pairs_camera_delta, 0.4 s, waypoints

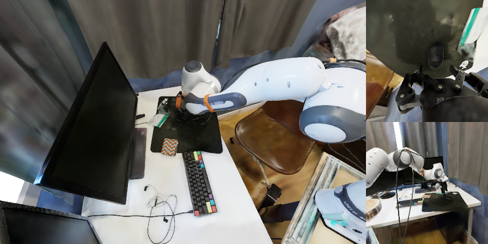R 29 -85 898, -3 40 92, -91 -39 14, 83. Camera 746, 0 -61 -79

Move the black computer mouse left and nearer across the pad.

position x=-8 y=+0 z=+9 rotation rx=+0.1 ry=-0.5 rz=+0.3 grip=+1
